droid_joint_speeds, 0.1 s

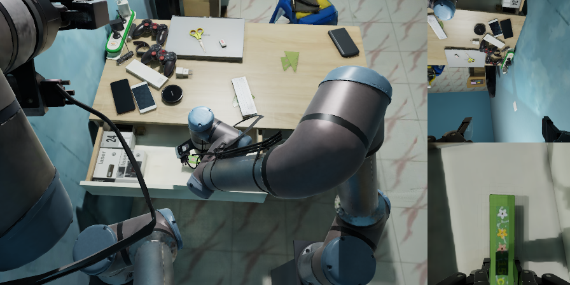R joints -29 -116 -120 -34 90 -18, 360 67 -40, 0 0 -100, -98 18 0, 31. L joints -70 -45 -81 -89 84 13, 247 229 724, 81 19 -56, -15 98 12, 87. Camera -84 -6 997, 45 4 -89, 5 -100 -2

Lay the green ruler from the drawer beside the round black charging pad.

[0.00, 0.08, 0.02, -0.10, 0.00, 0.00, 0.99, 0.00, 0.00, 0.00, 0.00, 0.00, 0.00, 0.01]
